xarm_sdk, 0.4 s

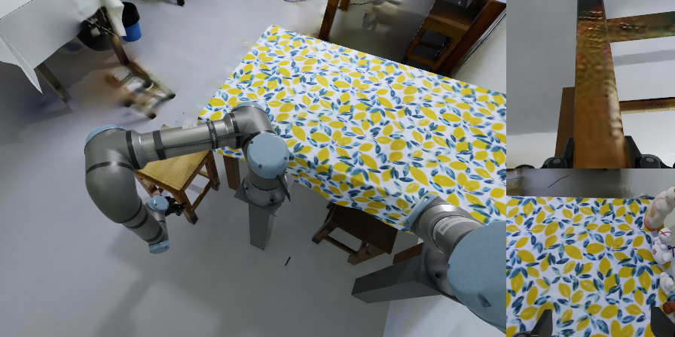R 370 -226 1163, 50 -1 -87, 2 -100 3, 87. L -77 732 299, 70 -9 -70, 13 99 -1, 48. Camera -374 164 1557, 44 22 -87, 45 -89 0
right.set_servo_cartesian([370.0, -226.4, 1162.8, 178.2, -29.7, 2.2])
right.set_gripper_position(849)
left.set_servo_cartesian([-76.7, 732.1, 299.3, -179.5, 45.2, 173.1])
left.set_gripper_position(461)

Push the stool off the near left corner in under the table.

left.set_servo_cartesian([-99.2, 752.1, 302.1, -180.3, 45.1, 164.5])
left.set_gripper_position(46)
